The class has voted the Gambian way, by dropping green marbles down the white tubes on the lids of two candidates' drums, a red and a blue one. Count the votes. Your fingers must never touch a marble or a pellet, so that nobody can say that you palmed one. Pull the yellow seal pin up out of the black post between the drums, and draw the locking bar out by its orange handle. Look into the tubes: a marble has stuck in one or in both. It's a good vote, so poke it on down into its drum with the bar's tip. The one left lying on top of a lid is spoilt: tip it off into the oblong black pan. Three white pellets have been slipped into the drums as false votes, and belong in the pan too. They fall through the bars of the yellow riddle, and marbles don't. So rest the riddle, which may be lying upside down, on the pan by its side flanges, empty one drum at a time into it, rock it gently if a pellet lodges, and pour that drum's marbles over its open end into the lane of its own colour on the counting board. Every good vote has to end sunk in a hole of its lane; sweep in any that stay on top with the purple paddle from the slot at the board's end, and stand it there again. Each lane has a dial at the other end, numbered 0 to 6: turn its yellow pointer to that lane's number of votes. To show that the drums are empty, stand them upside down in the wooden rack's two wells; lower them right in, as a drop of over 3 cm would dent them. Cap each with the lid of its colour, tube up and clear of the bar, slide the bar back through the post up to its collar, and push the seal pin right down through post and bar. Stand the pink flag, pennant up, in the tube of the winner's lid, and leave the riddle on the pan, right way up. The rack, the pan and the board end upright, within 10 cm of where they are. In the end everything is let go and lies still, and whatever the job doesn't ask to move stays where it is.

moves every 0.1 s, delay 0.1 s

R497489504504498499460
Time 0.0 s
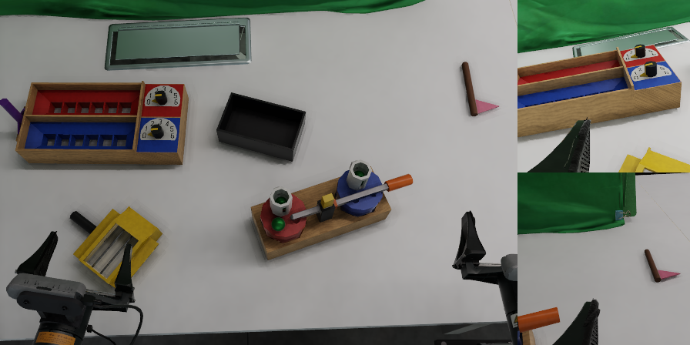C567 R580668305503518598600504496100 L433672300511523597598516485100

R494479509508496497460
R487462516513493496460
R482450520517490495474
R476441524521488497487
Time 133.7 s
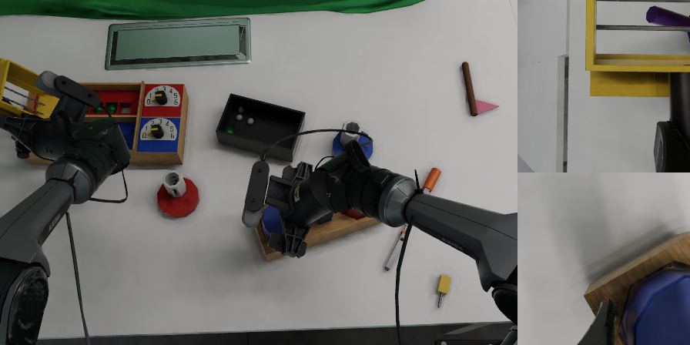C567 R500697315466594507520500598083 L402674345425555537560580502017

R510465505500505500500 L587506518497505468490
R514447514502509501500 L589511514495507469490
R526453533504521503500 L590512508493508471490
R536466547505530505500 L591512504492510472490
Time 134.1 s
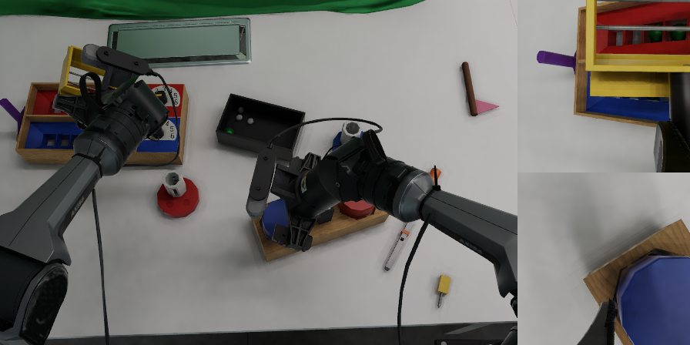C567 R503688316467594508526501596083 L429675352449577538583555499017

R545486554505536505500 L591511497491511473490
R548496556506538506500 L591511492490512473490
R552504553507539506500 L591509486489513474490
R556509550507539506500 L591508482489514475490
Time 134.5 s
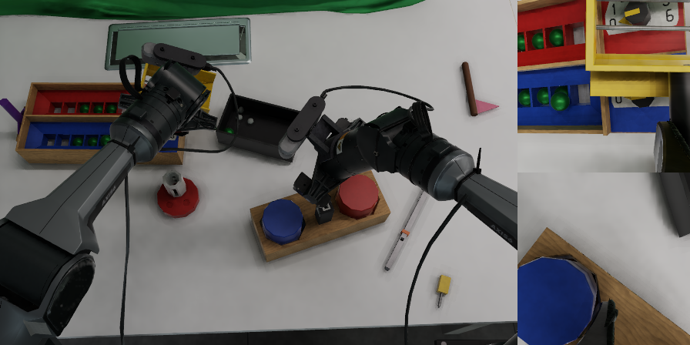C567 R517684334468591525562500579083 L458680352477592532595529485017

R552514546506535505500 L581509480490513478490
R548518542506532505500 L571511481491512480490
R531521532504521503500 L548514489495508485490
R517522524502512502500 L530515498499505490490
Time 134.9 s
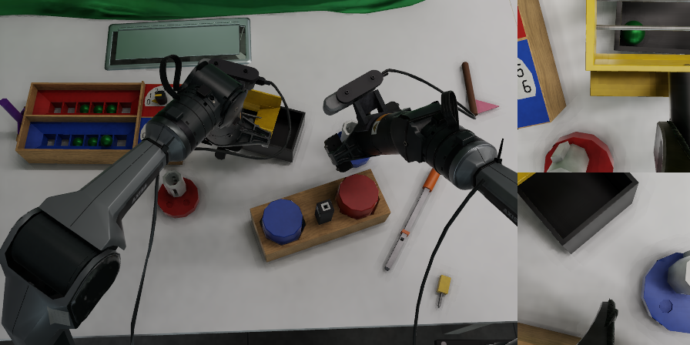C567 R533689348476588542587500549083 L481686344500598520596506472017

R507514514502505500500 L517508504502503493490
R503507507 L510503506503502495490
R502501503 L509498506503501495490
R502501502 L509497506503501495490
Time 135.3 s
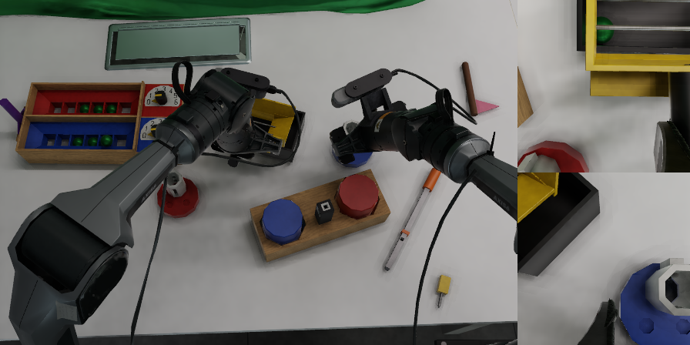C567 R536694353479587545591501542083 L485690343503598518595502470017

R502501501 L508496505503501495490
L508496505503501495490
L507497504502501496490
L504497503502501498490
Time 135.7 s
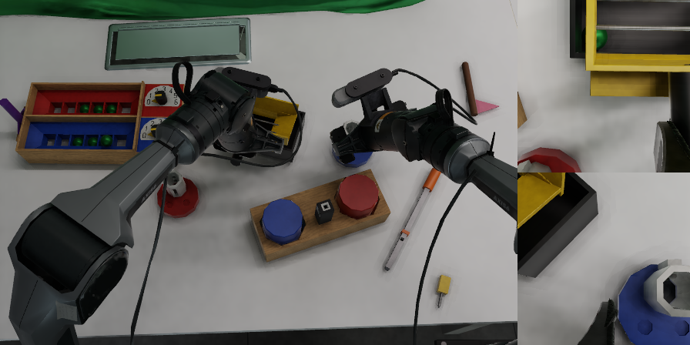C567 R536694353479587545591500542083 L486690344506598520595500470017

L501497502
L500497502
L500498501
L500498501
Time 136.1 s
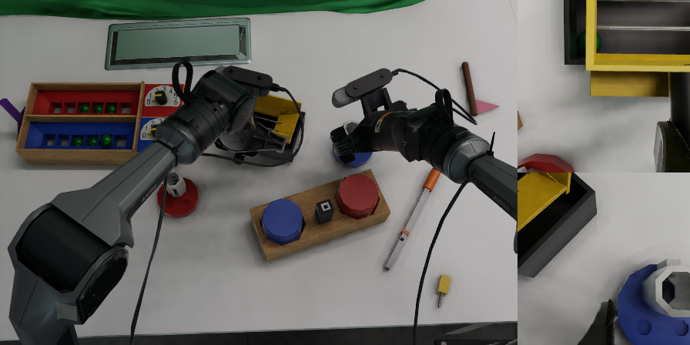C567 R536694353479587545591500542083 L487690345507598520595499469017

L500498501
L500498501
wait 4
R498508505500500500473 L500502500
R497516509500500500473 L500506500
R496520512500500500485 L501508502
R495518514 L501510503
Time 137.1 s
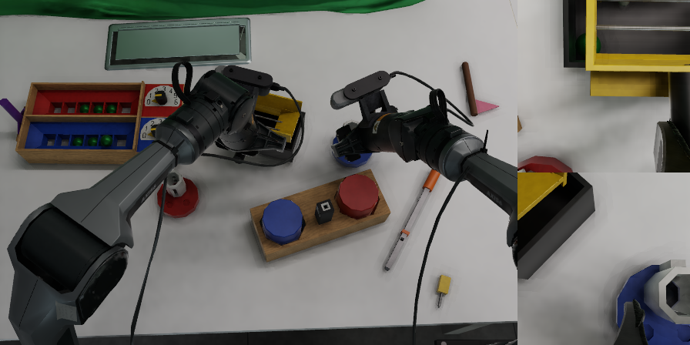C567 R536698354480587544591500542057 L487690345508597521595499469017

R495509512 L501511503500500500490
R495500509 L501513504501500500490
R496495507 L500516501503500499490
R497493506 L498519498505500499490
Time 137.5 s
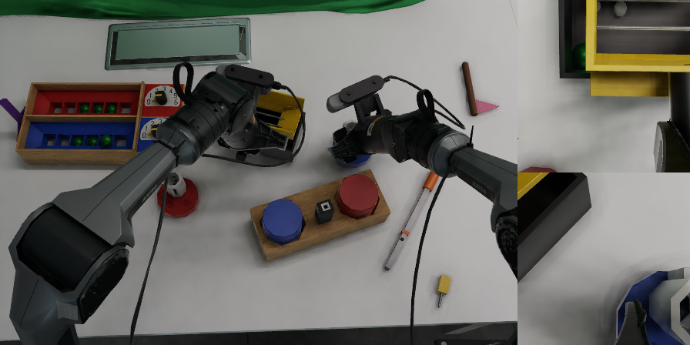C567 R536703356480588544591500542056 L488691346510597524595498468017

R497494505 L497519497506500498490
R497494505 L498515497508500498490
R498495504 L500509498506500498490
R498497503 L501505499503500499490
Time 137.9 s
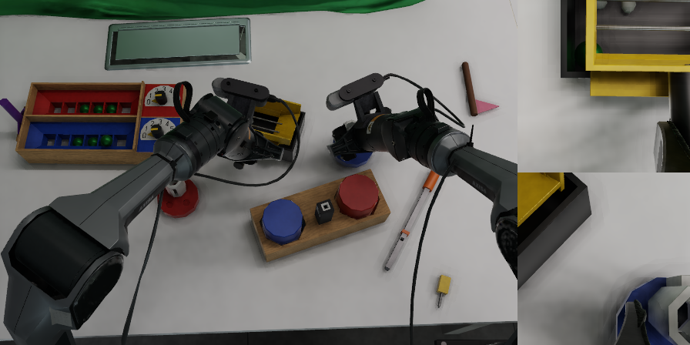C567 R535702357480587545591500542056 L487696346511595530595499469017

R499498501 L501502499
L501502498
L501502498
L501502498
L500502498
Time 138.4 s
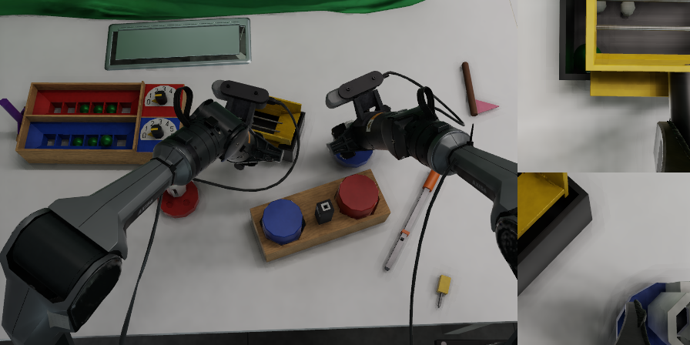C567 R535702357479587545591500542056 L487696346512594532595499469017

L500502499
hold
hold
R500500500500500500463 L500501499500500500540
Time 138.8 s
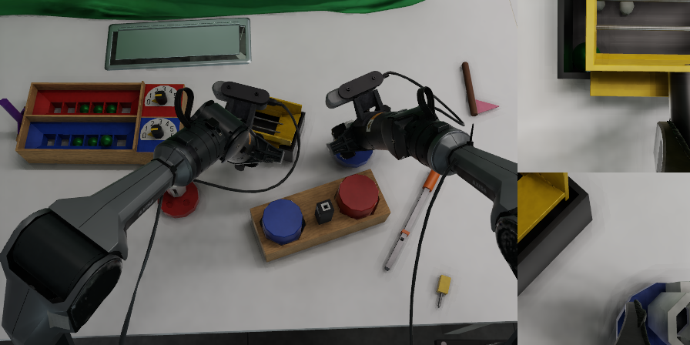C567 R535702357479587545591500542056 L487697346512594532595499469017

R500500500500500500463 L500501499500500500540
R500500500500500500478 L499501499500500500528
R500500500500500500487 L498503499499500501508
R500500500500500500487 L497495496
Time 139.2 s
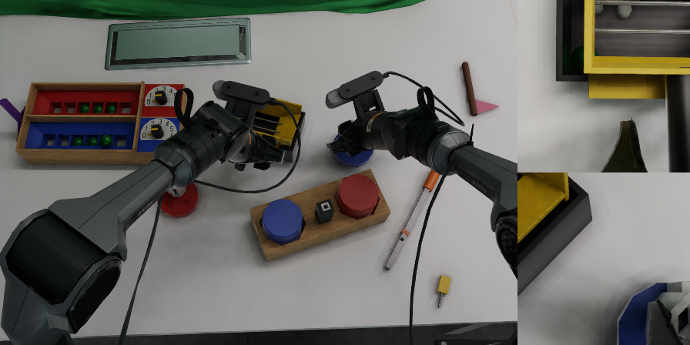C567 R535702357479587545591500542032 L488696346512594533595498469055

R500500500500500500487 L497486494
R500490500 L487471493501504499500
R499480500 L478459493502507497500
R489462494501500501490 L457469488502514496500
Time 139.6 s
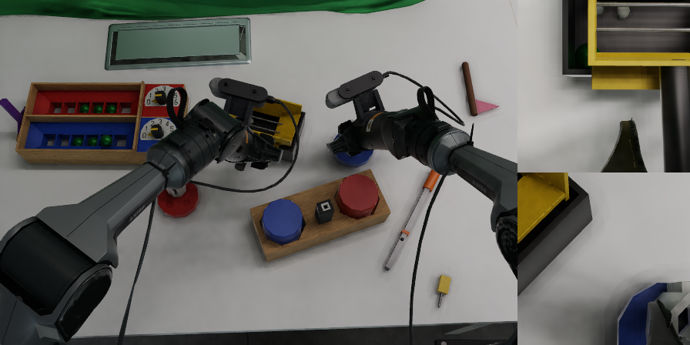C567 R535701357480587545591500542032 L486690345514593534594498466055

R478448490502500503490 L439485484501517495500
R462444480503500504490 L432503476503519496500
R451445472504500505490 L435509473505519496500
R447451461503501505490 L444516473509516497500
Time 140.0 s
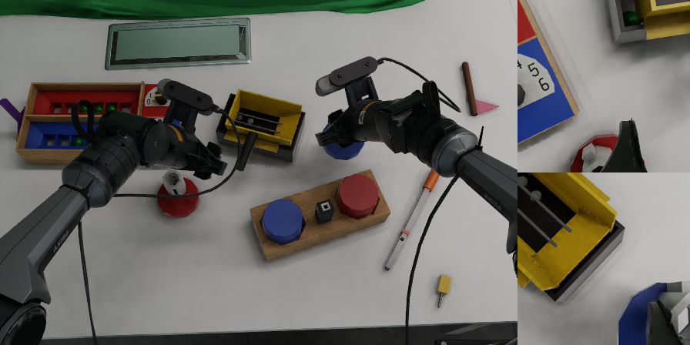C567 R526686353476585547591502542032 L467685337525591533586495450055

R449454455503503506490 L451520475511513498500
R456463445502505505490 L470523487509508499500
R462471438501507504490 L487522498506504500500
R475486435501508502490 L497513504503501499500
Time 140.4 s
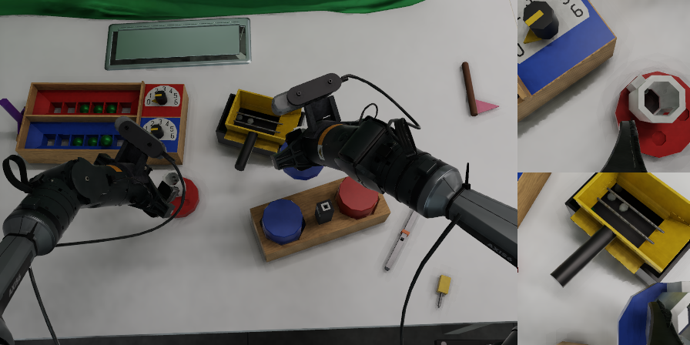C567 R509672337471582550591507541032 L453691329531587537578499437055

R487499434500509500490 L499508504
R499514454500508498490 L499505501
R504523474501506498490 L499505500
R507524491501504498490 L498505500
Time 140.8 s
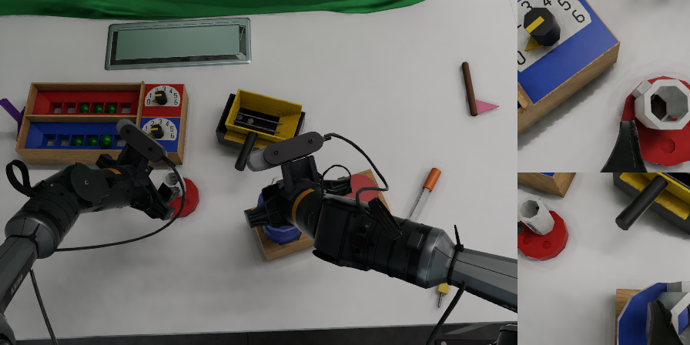C567 R502672317473581552593509534032 L453692330532586540577501436055

R505523497 L498505500
R502515500 L499504500
R501510500 L500502499
R501505500
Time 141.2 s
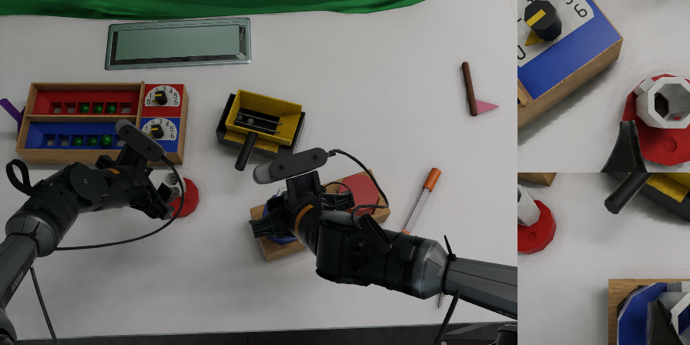C567 R504677316475581553595508532032 L452693330532586539578500437055

R502505500
R502505500
R502505500
R502504500
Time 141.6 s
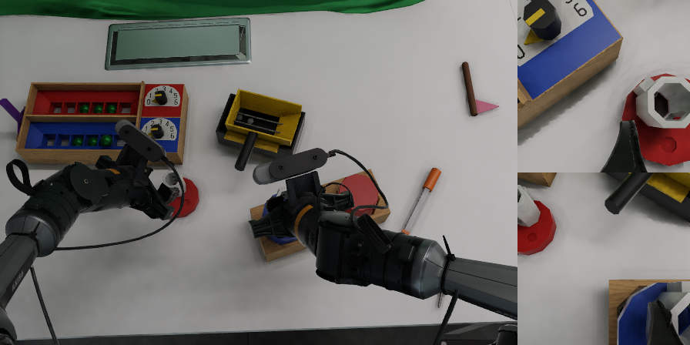C567 R504678316475581553595508531032 L452694330532586539578500437055

R501502499
hold
hold
hold
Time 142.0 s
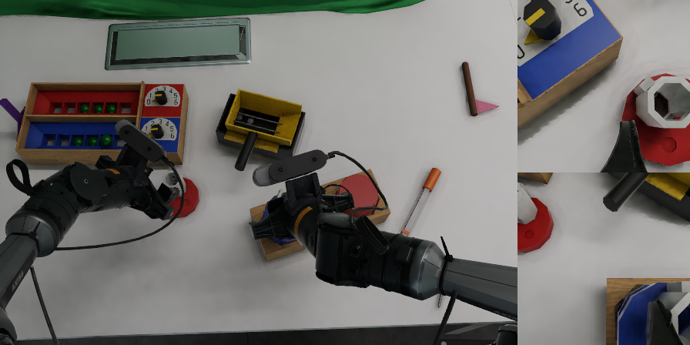C567 R504678316476581553595507532032 L452694330532586539578500437055

hold
R500505500 L502506502
R500509500501500500490 L504511504
R499510501 L505515507
R496507502 L506516508
R494505504500500500490 L507515508
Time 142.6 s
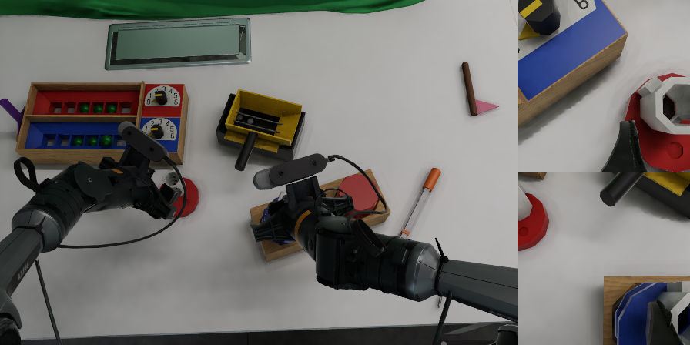C567 R504681316476581554595506532032 L453697331532587538578499438055

R493504504499500499490 L508513508
R494504505497500496490 L506508506
R496504504495500494490 L504503503
R497503503494501494490 L503500502
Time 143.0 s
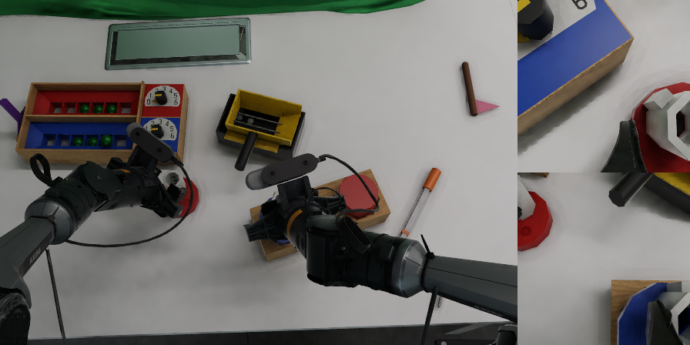C567 R502683317478582553594505533032 L454702333532587538578498438055

R498503502494501494490 L502499501
R499502502496501496490 L502499501
R500501501497501498490 L502499501
L502499501
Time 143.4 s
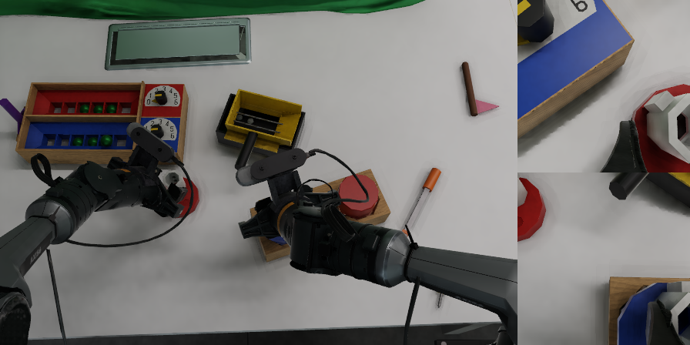C567 R501684317483585549594500533032 L454702333532587538578499438055

hold
hold
hold
hold
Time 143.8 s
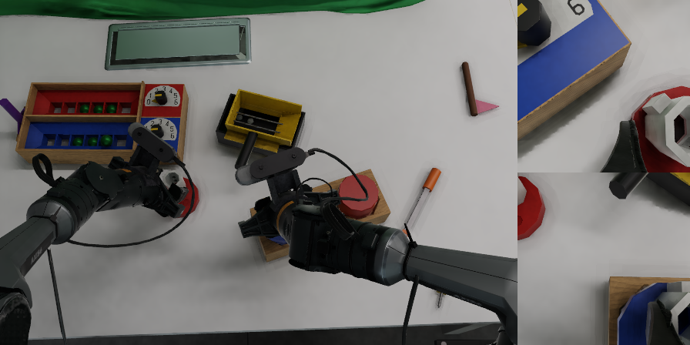C567 R501684317483586548595500533032 L455702333532587539578499437055

hold
hold
hold
hold
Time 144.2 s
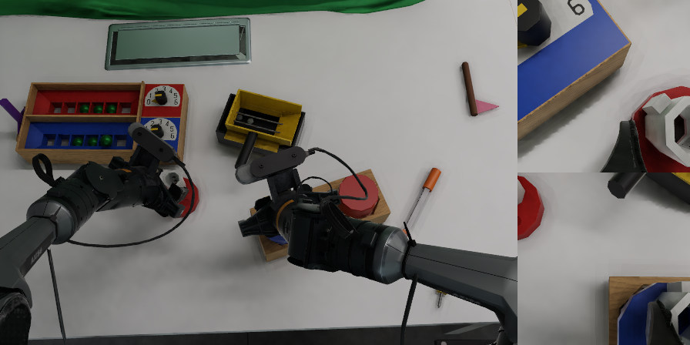C567 R501684317484586548595500532032 L455702333532587539578499437055

R500500500500500500524 L500500500500499500464
R499500500500500500524 L500500500500499500464
R500499500500500500516 L500500500500500500478
R500499501 L500500500500500500488
